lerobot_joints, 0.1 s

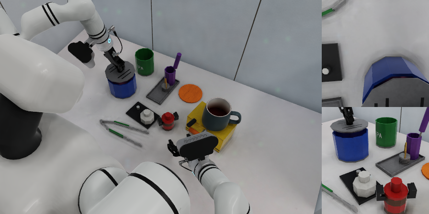R joints -13 101 -105 -97 -96 -45 109, 323 -138 91, 53 64 -56, 76 -65 -1, 57. L joints -52 -95 104 68 133 87 -19, 465 199 126, 27 -6 -96, 21 98 0, 20. Camera -61 -293 835, 51 30 -81, 51 -86 0
{"right_j1.pos": -13.3, "right_j2.pos": 100.8, "right_j3.pos": -104.9, "right_j4.pos": -96.6, "right_j5.pos": -96.2, "right_j6.pos": -45.4, "right_j7.pos": 108.8, "right_grip.pos": 91, "left_j1.pos": -52.2, "left_j2.pos": -94.7, "left_j3.pos": 103.7, "left_j4.pos": 67.5, "left_j5.pos": 133.2, "left_j6.pos": 86.6, "left_j7.pos": -18.7, "left_grip.pos": 32}

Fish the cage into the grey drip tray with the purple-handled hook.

{"right_j1.pos": -13.4, "right_j2.pos": 100.9, "right_j3.pos": -105.0, "right_j4.pos": -96.7, "right_j5.pos": -96.4, "right_j6.pos": -45.4, "right_j7.pos": 108.6, "right_grip.pos": 92, "left_j1.pos": -52.7, "left_j2.pos": -95.5, "left_j3.pos": 104.0, "left_j4.pos": 65.2, "left_j5.pos": 133.5, "left_j6.pos": 85.7, "left_j7.pos": -18.4, "left_grip.pos": 12}
